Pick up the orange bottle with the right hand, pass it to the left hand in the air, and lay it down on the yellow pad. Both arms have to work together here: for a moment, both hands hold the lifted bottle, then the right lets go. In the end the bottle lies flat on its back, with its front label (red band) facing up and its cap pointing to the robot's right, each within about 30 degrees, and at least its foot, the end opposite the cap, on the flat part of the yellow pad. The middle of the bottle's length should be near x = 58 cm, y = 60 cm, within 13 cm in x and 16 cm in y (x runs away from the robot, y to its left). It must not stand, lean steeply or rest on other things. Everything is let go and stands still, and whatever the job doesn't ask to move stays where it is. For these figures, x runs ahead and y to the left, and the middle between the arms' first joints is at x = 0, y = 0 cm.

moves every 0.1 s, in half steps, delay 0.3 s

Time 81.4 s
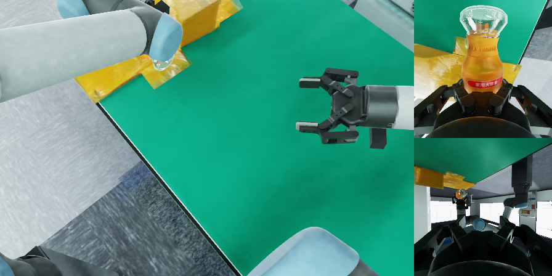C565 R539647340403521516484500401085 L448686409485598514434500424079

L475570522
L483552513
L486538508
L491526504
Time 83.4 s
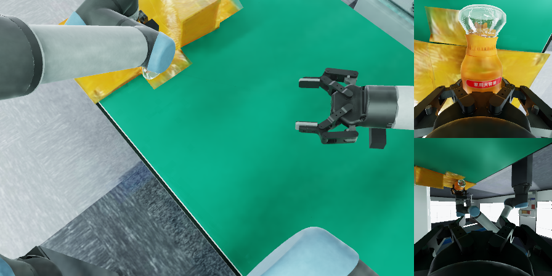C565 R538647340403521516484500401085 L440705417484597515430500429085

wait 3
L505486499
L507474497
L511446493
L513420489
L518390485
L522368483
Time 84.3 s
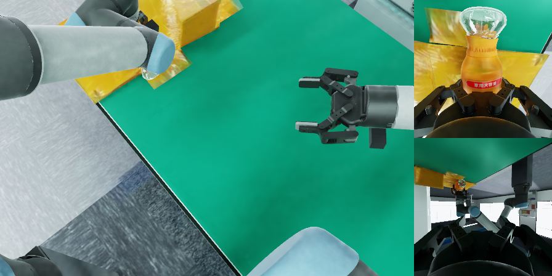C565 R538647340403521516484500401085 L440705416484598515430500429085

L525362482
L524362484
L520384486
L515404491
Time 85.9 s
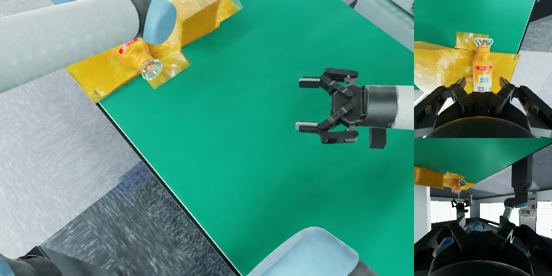C565 R538647340403521516484500401085 L445676412484598515430500429085

hold
hold
hold
hold
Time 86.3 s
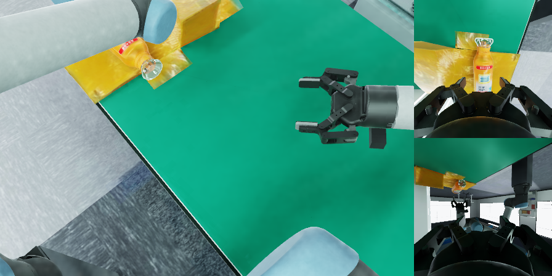C565 R538647340403521516484500401085 L445676412484597516430500429085

hold
hold
hold
hold
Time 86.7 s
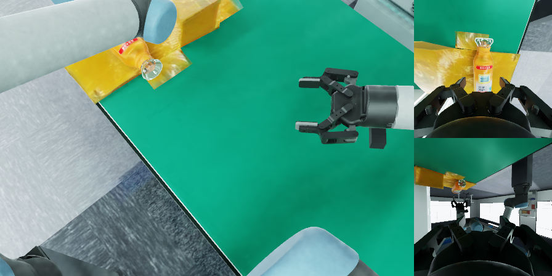C565 R538647340403521516484500401085 L445676412484597516430500429085

hold
hold
hold
hold
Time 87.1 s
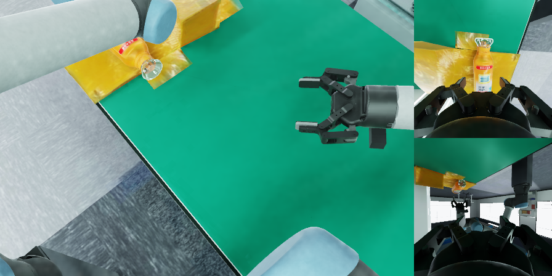C565 R538647340403521516484500401085 L445676412484597516430500429085

done
